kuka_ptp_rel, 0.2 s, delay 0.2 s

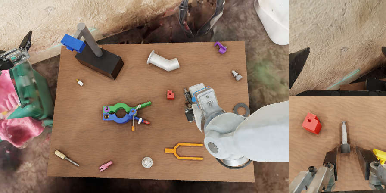R joints 14 38 -119 103 94 15 27, 358 -250 116, 46 20 -86, 40 -92 0, 28. L joints 89 -69 -28 -122 -18 18 -4, 481 209 383, 95 -15 -28, -15 -99 -1, 101. Camera 147 -199 967, 26 11 -96, 3 -99 -11

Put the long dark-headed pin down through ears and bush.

R: PTP_REL {A1 -0.02, A2 0.09, A3 -0.03, A4 0.07, A5 -0.07, A6 0.04, A7 0.24}
R: GRIP(0.0)
